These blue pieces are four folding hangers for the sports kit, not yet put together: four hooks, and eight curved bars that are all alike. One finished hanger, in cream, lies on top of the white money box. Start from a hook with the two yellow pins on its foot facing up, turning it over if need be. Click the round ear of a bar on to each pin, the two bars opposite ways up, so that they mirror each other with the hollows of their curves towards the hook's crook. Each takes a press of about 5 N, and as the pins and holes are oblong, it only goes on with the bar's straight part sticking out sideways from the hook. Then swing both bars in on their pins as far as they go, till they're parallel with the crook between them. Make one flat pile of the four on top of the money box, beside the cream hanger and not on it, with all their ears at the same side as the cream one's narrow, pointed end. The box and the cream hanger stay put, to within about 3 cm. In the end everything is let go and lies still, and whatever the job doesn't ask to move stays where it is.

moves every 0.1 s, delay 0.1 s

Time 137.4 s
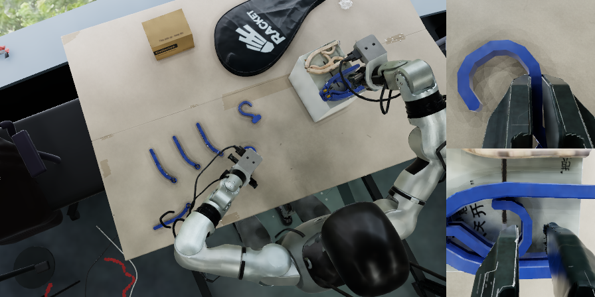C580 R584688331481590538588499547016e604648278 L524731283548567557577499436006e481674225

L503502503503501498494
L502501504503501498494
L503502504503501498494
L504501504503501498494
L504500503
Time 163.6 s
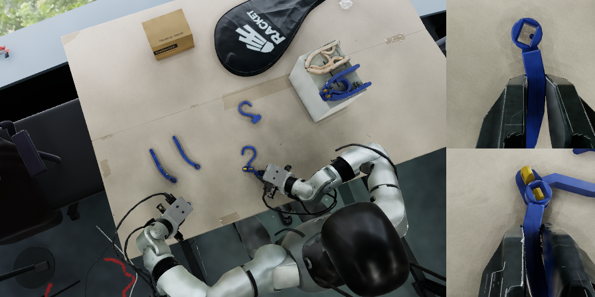C580 R526732271429563532541500591011e596696278 L470728242531590532573499431010e484661202

R505511496
R505512496
R506512496499499497491
R506511496499499496491
R506511495498499496491
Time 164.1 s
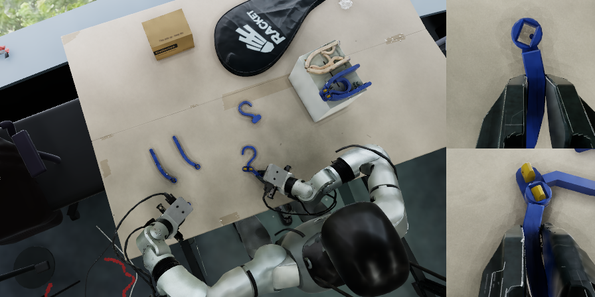C580 R526733271428561533542500591011e596697277 L470728242531590532573499431010e484661202

R507511496498499496491
R507511496498499496491
R507511496498499496491
R507511496498499495491
R507511496498499495491
R507511496499499496491
R507511496499499496491
R507511496499499496491
R507512496498499495491
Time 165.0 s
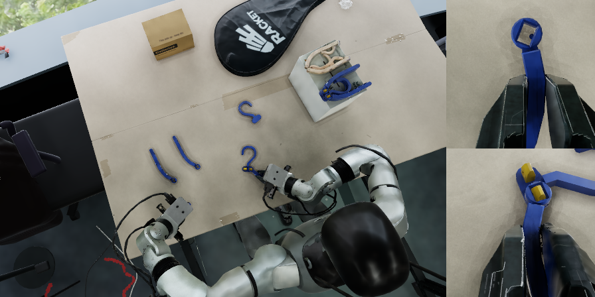C580 R525733271428561533541500591011e596697277 L470728242531590532573499431010e484661202

R507512496498499495491
R505505497498499495491 L510498508500503500491
R503499497498499496491 L520495517500507500491
R504500497498499496514 L529495524499510501491
R503501497499499497510 L531496526499511501491
R502501498500500499507 L528498523499510501491
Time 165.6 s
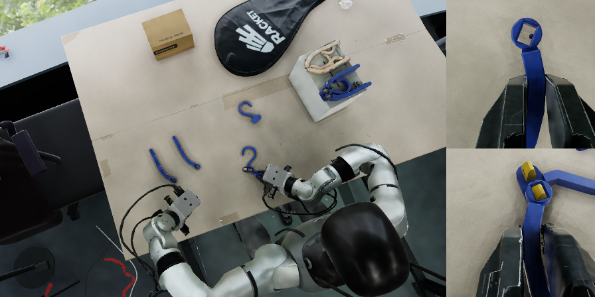C580 R526733270430564531540500592016e596696278 L477726248533589530568499427010e484661203

L529499523499510501491
L530499524499511501491
L530500524499511501491
R501497499 L528500524500510501491
R501494499 L530501525500511501491
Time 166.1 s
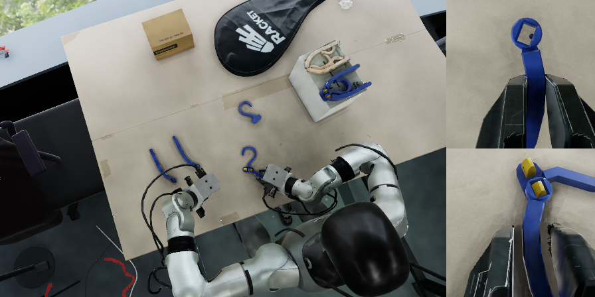C580 R526733270430564531540499591020e595696278 L489726259538589525557499418010e481665207

R501493499 L529501524500511501491
R501489501 L528503525500511502491
R501485502 L528504526501510503491
R501484502 L527504525501510502491
R512486501498495496528 L525505524500509503491
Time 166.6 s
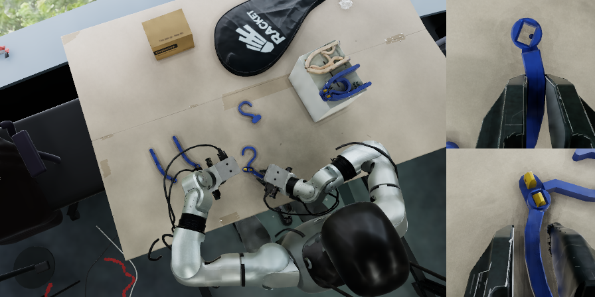C580 R526728270430564531540500592020e595694279 L502727270541589519544499410010e480673218

R521489502498491493528 L526506523500510502491
R519492501498492494517 L517505517501507502491
R517495495497490495531 L505502509501503502491
R519498498497490494529 L501500504501502502491
R522498502499491493517 L503499503502502502491
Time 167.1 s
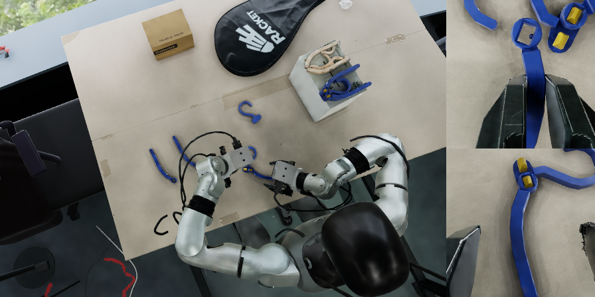C580 R533724271432569522530499595067e601686282 L509729277542590514537498407010e481678227

R512499499498493496500 L503498503502502501491
R510501499498494497500 L503497504502502501491
R510502500499495497500 L503497503502503501491
R511502503500496496500 L502498503502502501491
R509501502500496497500 L502499501
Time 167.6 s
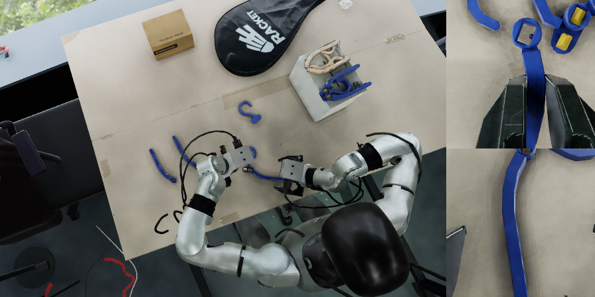C580 R539725270434574513520500598076e607680281 L509729277541590515536499407010e481678228

R509502503500496497500e509498496 L502499501
R509502503500496497500e509498496
R509502504500497497500
R507501504
R504501503
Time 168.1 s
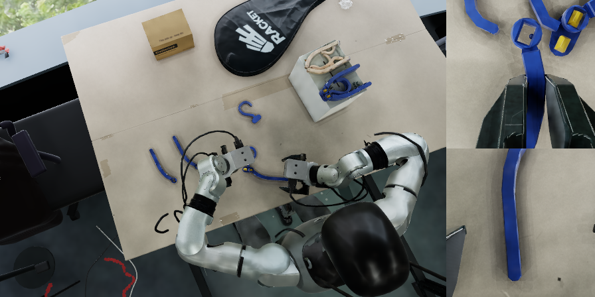C580 R543725270437577509514500599076e610678280 L510729277541590515535499406010e481678228

R502500502
R502501503
R502501503
R502501504
R501501503
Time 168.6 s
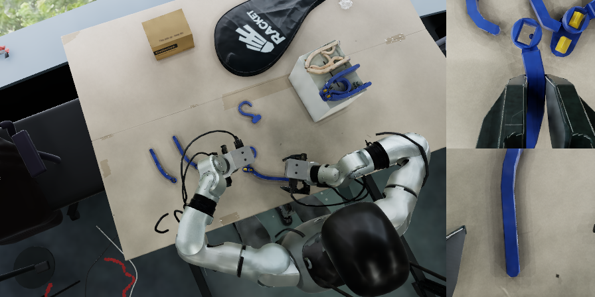C580 R543725270437577508513500599076e611678280 L510729278541590515535499406010e481678228

R501501502
hold
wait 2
L501501495500502500491
L502502490500503500491
L502503487500504500491
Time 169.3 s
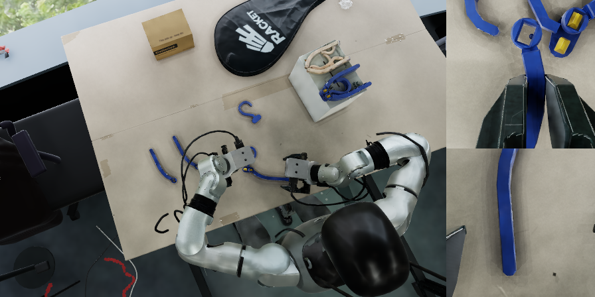C580 R544725271437577509514500599076e611678280 L510729277541590515534500406010e481678227

L501503488
L502503490500503500491
L501502493
L501503493
L500505492499501500491
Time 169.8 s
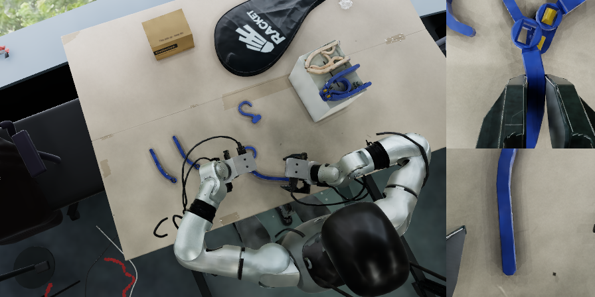C580 R544725271437577509514500599076e611678280 L511729273542590514530501405010e481677225

L500506493
L500506495
L499505497
L499504496
L499504496
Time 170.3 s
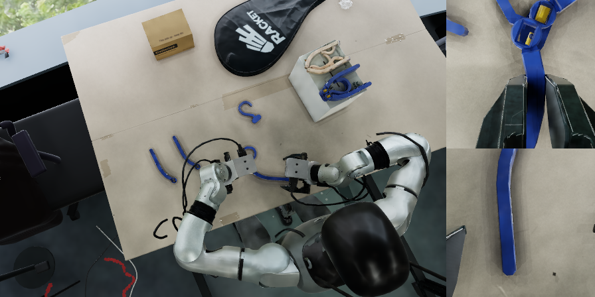C580 R544725271437577509514500599076e611678280 L511730273542590514529501404010e481677224

L499504496
L499504496
L499503498
L499501499
hold
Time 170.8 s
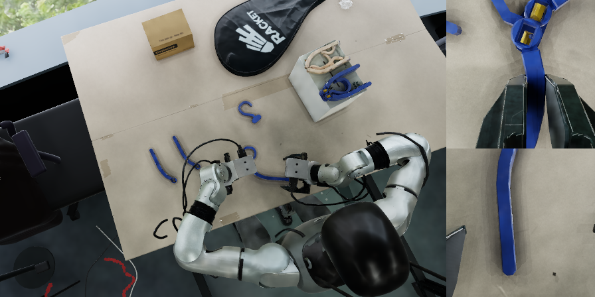C580 R544725271437577509514500599076e611678280 L511731272542590513529500404010e481677224

hold
L499502499
L498503499
L498504499
L498503500
L499504501
L500504501
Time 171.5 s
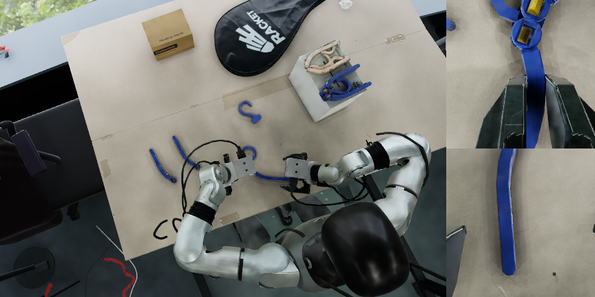C580 R544725271437577509514500599076e611678280 L511732271542590512529499404010e481678224

L500506501
L501507500
L501508500
L500509499
L499507498
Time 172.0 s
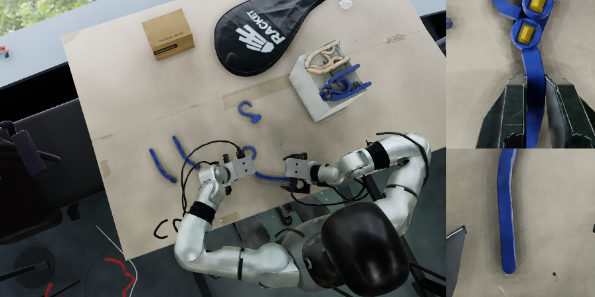C580 R544725271437577509514500599076e611678280 L511734272542590513529500404010e481679224

L499507497
L498510496
L498509496
L498509496
L499509496497498501491
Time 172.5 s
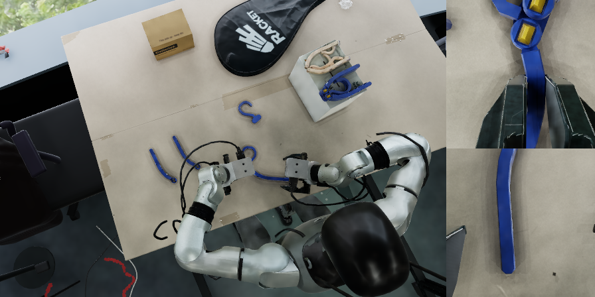C580 R544725271437577509514500599076e611678280 L511735272543589514527502404010e481679223

L499509496497498501491
L499509496497498501491
L499509496
L499509496
L499509496
L499509496
L499509496
L499509495
L499509496
L499509496
R493499495 L500504497
R487499490 L501499499
R490500491 L501490498
R497501496 L501482498
L503484498
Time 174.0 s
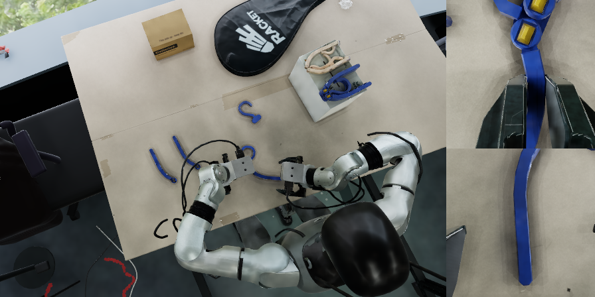C580 R540725269437577509513500599076e607680282 L510734272540591513530500405010e481678224

L504483501
L503483500
L503481501
L504484501
L503487501
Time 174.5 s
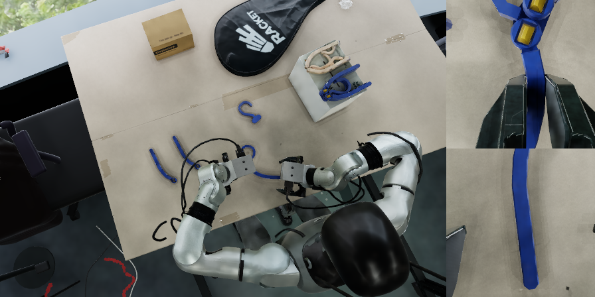C580 R541725269437577509514500599076e607680282 L510727271540591512530500405010e480675223

L502488501
L502488501
L503488501
L503489501
L503492501
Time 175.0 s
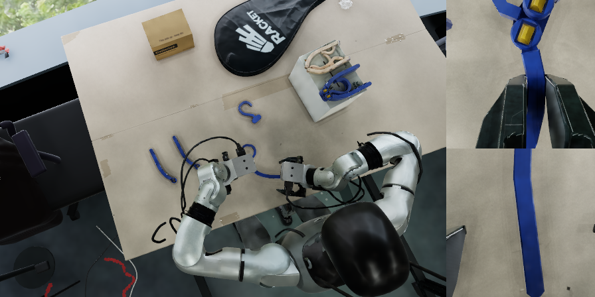C580 R540725269437577509514500599076e607680282 L510723271540591512530499405010e480673223

L502494501
L502496501
L502496501
L502496501
L502496501
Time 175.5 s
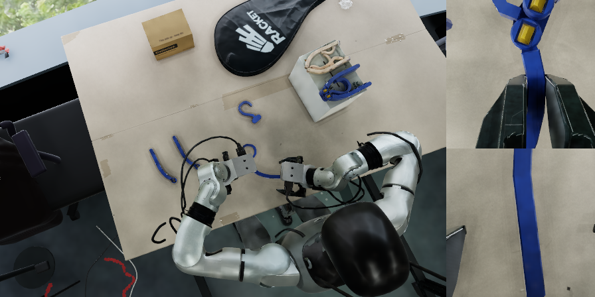C580 R540725269437577509514500599076e607680282 L510723271540591512530499405010e480673223

L502497501
L501498500
hold
hold
hold
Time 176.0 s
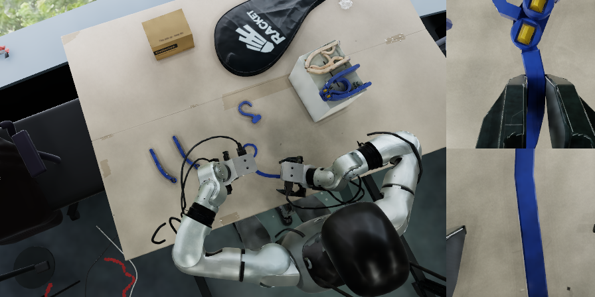C580 R540725269437577509514500599076e607679282 L511722271541590512530499405010e480673223

hold
R496501514
R492502529
R491502537
R491501542
R491501543
R491500542
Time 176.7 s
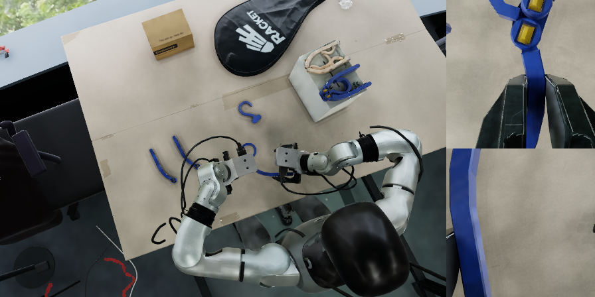C580 R537727279438578507513502599076e606678283 L510722271541590512530500405010e480673223

R490499543
R489499544
R490500542
R491500543
R491500545
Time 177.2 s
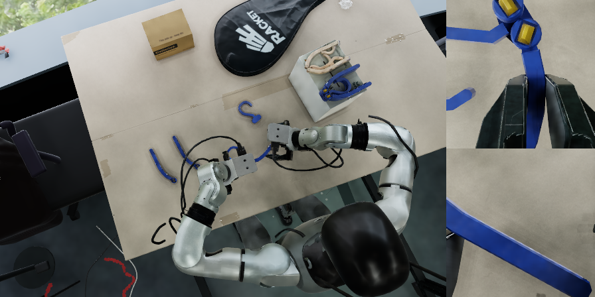C580 R533728296438578506513502599076e601676284 L510722271541590513530500405010e480673223

R491499544
R491498530
R490497516
R492496507502500502500e494505500 L500500501500505499491
R494495506502500503500e498505500 L500500502500510499491
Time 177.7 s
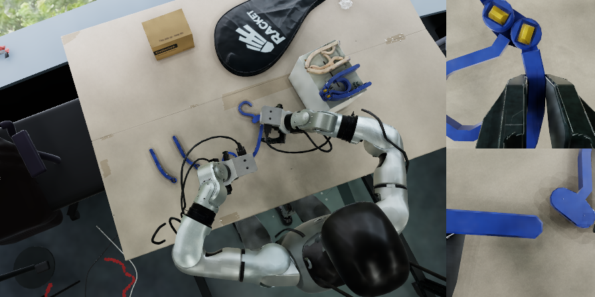C580 R528729307438578507514502599076e594677285 L511722271542590512529499404010e480673223

R495494507502500504500 L497501505501516500491
R494494507502500504500 L495502505501519502491
R493495506501500504500 L495502505501521502491
R493495506501501504500 L495502505500521502491
R493495505501501504500 L495502505500521501491
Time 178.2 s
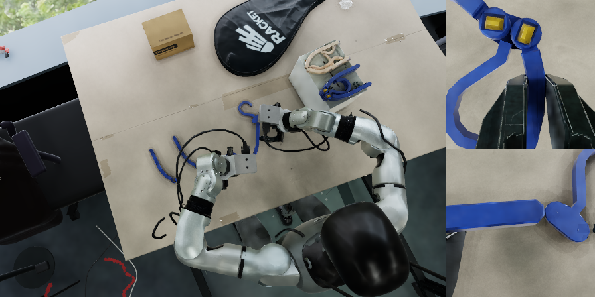C580 R527729308435576508513501599076e593678285 L511721273545589501504500400010e481675227

R493495505502501505500 L494502505500521502491
R493495505502500505500 L495502505500521501491
R493495505501500505500 L496502505500521501491
R493494506501500504500 L495502504500520502491e509497519
R493495505501501504500 L496501504500521502491e510495520
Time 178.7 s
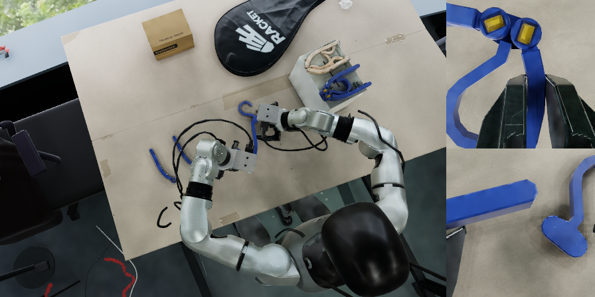C580 R524728309432573509514501599076e592680285 L511721275543589487471500404010e484677236

R493495506502501504500 L498502503499521501491
R492495507502500505500 L500503502499521499491
R492495509502500505500 L499501503500520500491
R492495509501500505500 L499501503499520500491
R494495507501501503500 L500502501499513500491
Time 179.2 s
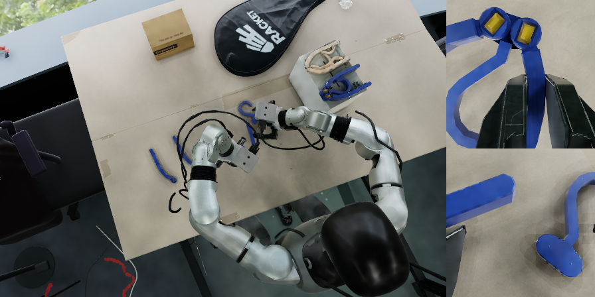C580 R521728311428569509513501599076e590681285 L511721277535590475441500419010e490675245

R494495507501501503500 L498502501499511500491
R494495508501501503500 L497502500499511500491
R493495508501500503500 L498501503500512500491
R494495508501500503500 L497501502500511501491
R494494508502500503500 L496501502500510501491
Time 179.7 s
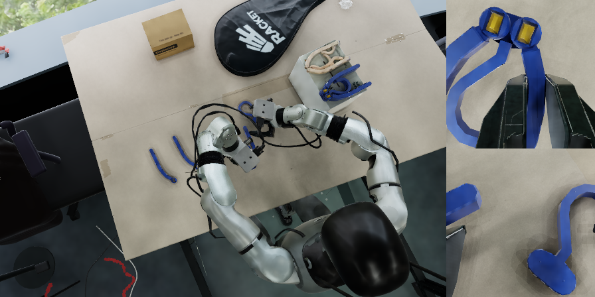C580 R519729312426567509514502599076e588682284 L513722278529589466425500434010e498671253

R496493507502500503500 L495500503500506502491
R496493505 L494499503
R496493502 L495499504
R496494502 L495499504
R497494502 L495499504
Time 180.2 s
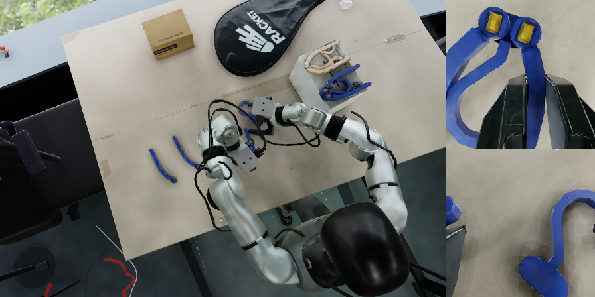C580 R519729314426566510514501599076e587682284 L513722277527589463420499440010e502671256

R497494502 L496498504
R498495502 L497498504
R499496501 L497499503e496500498
R500498501 L498500502e496501497
Le496501497
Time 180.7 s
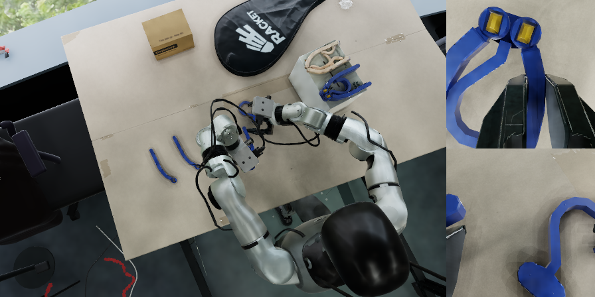C580 R518727314425565510514501599076e587682284 L512722278526590464420499439010e503670256

Le495501497
Le495501497
Le495501497
R506499502 L500500500
R512497503
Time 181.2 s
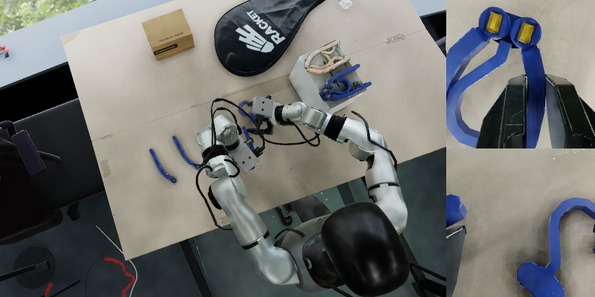C580 R518727314425565510514501599076e587682284 L512722278526590465420499439010e503670256

R510498503 L490501492500502500491
R504501499 L480502485500504500491
R501504498 L489510479499509501491
R501504499 L505517479498513501491
R501504499 L521520484497513502491
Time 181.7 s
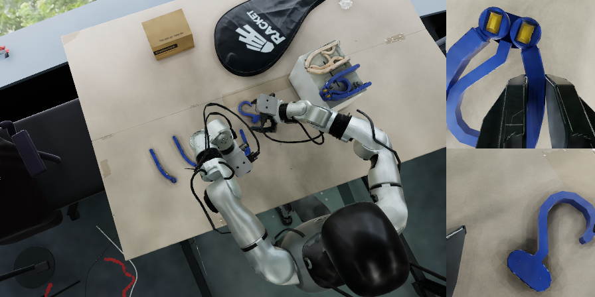C580 R520726315424564510513500599076e590681285 L509723275525590466418502443010e501669255

R502504499 L529518493497510502491e508500505
R501503499 L520519497498505502491e503510502
R501502499 L511519500
L501516500
L499513500
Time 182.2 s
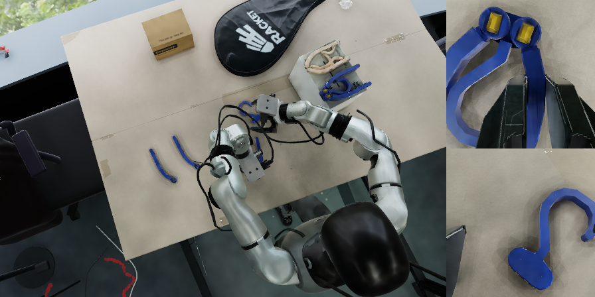C580 R521726315424565510514500599076e590681285 L517731273520590461412499453010e503669256

L500509500
L500507498
L500505498499501500514e496508498
L500504498499501500509e496507498
L499502499499500500505
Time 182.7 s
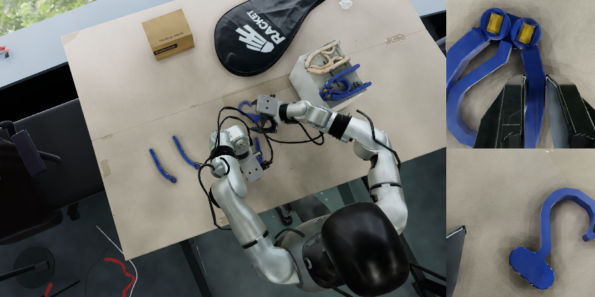C580 R521726315424565510513501599076e590682285 L518734273520590461412499453016e503672256

hold
L499501498
L501501498
L501501498
L500501498
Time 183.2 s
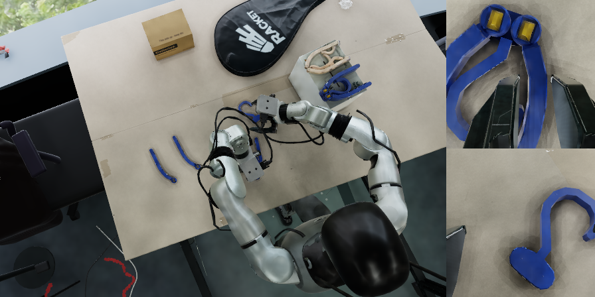C580 R521726315424565510513501599076e590682285 L517734273520590461412499453018e503673256

L500496499
L500492499
R511496503 L500484500
R522492506 L501478501
R515490491500497495482 L492478494
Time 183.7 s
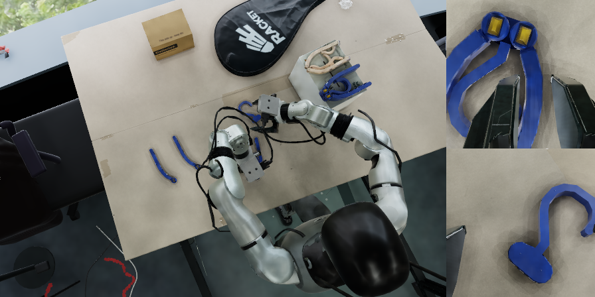C580 R523726316425565510514500599076e591681285 L517730273520590461412499453018e501671255

R497490470500491490482 L485481487
R488493457499488486472 L476484481
R491497458500488483481 L472486478
R494501467499491487490 L476490482
R496504469499492488480 L477492482499503501500
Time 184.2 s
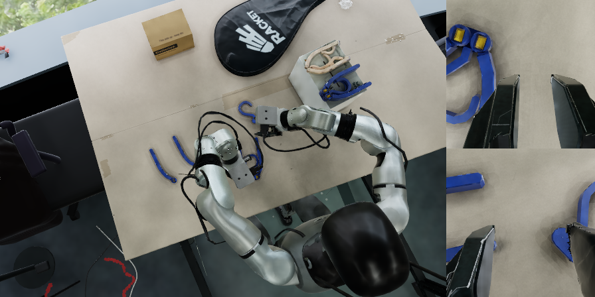C580 R523722304435576502501498600042e591675286 L509722267521590462413500451018e495664250

R495504471500493489481 L476494482
R494504471500492489490 L475495482
R496503480500494492500 L482497487e490501488
R498504485500496493500 L486498490e492502491
R497504486500496494500 L489499492
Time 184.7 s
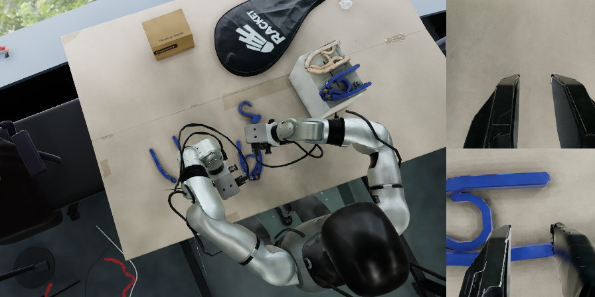C580 R521724293448585495490499599024e585672286 L499720261520590461412499452018e490662244

R496503486501496494500 L491500493
R497503490501497495500 L492501493
R498502492501498496500 L492501495
R498502492500498497500 L492501496
R498502493500498497500 L492501496
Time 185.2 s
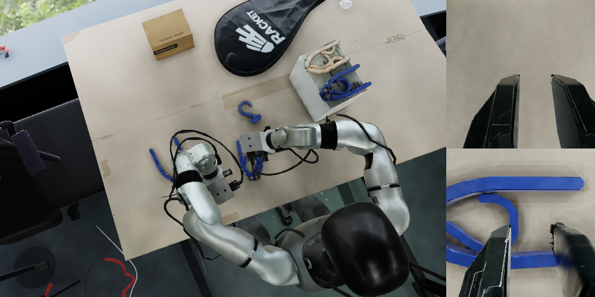C580 R520725288454589493485500599024e580672285 L496720258520590461412499453018e488663242

R497502492500498497500 L493501495
R497502494501498497500 L494501496
R498501497 L496501497
L497501499
L498501499
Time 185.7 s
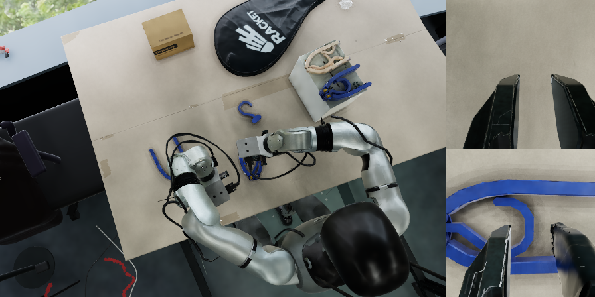C580 R520726285458590492482501598024e578671285 L494720257520590461412500453018e488663241

L498501499
hold
hold
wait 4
R500510500499501500500
R500521500
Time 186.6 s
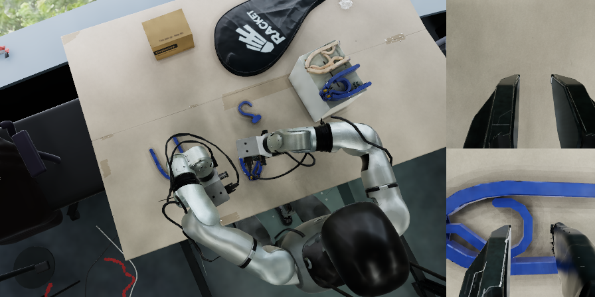C580 R519726285458590492482500598024e578672284 L493720256520590461412499453018e488663241

R500524501
R500522502
R500514502501501501494
R500509501501500501494
R500504501501500501489
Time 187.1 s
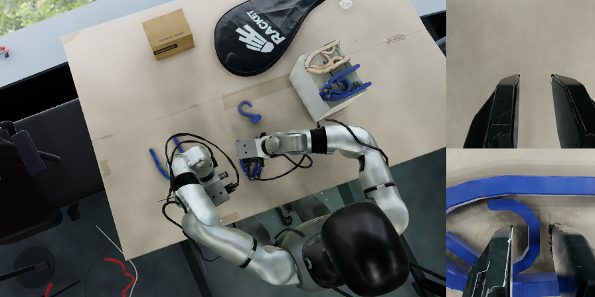C580 R519734285458590492483501599020e577676284 L494720256520590461412499453018e488663241

R500502501500500500492
R500502500
R501502500
hold
hold
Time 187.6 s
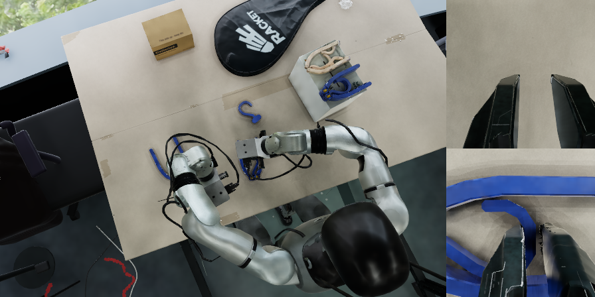C580 R519734286457590493484501599010e577677284 L494720256520590461412499453018e488663241

R501501500500500500490
R501501500500500500490
R501501500500500500495
R501501500500500500495
R500501500500500500495
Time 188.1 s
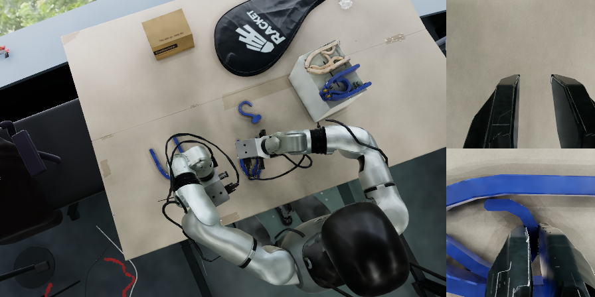C580 R519735286457590493484500599006e577676284 L494720256520590461412499453018e488663241

R500500499
R500499499
R500486499
R501474499
R501463510500504500495
R501459520500509500495
R504454530500514500495
R506449536500517500495
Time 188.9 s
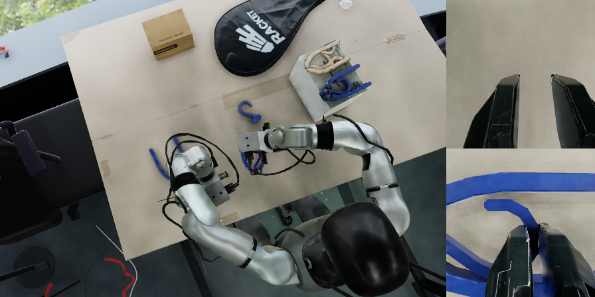C580 R521723290459591496489499599006e578669284 L494720256520590461412499453018e488663241

R509445539500520500495
R511446539500521499495
R517449539500524499495
R522452538500525499495
R530458536500525499495
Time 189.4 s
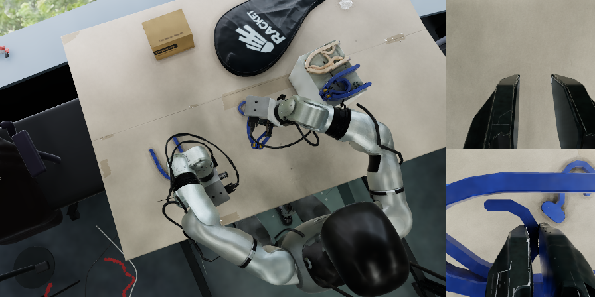C580 R525701306461591509518499598006e577656282 L493720256520590461412499453018e488663241

R534462535501526500495
R537471530501524500496
R538477525501522500496
R533482520501518500495
R534485517501516500495
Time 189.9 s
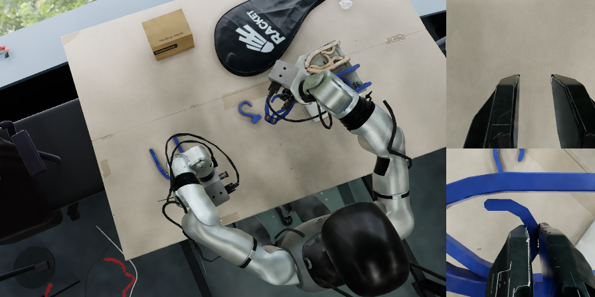C580 R539688318466592521550499586006e580649280 L493720256520590461412499453018e488663241

R537487516501516500495
R539488515501516500495
R539491513502516500495
R539493511502515501495
R539495510501514502496
